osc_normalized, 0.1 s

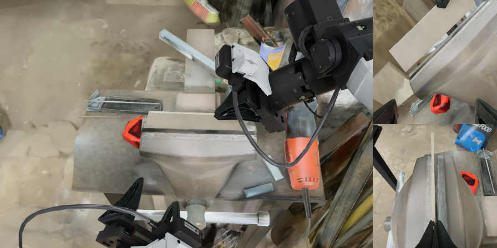R 333 -4 246, -12 77 -63, 99 14 -2, 2. L 194 78 196, 99 -10 -8, -13 -75 -65, 69. Camera 3 -2 716, 54 9 -84, 17 -98 0

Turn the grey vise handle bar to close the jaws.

[-0.002, -0.002, -0.011, 0.000, 0.000, 0.000, 1.00, -0.022, 0.021, -0.081, -0.273, 0.043, 0.010, -0.43]
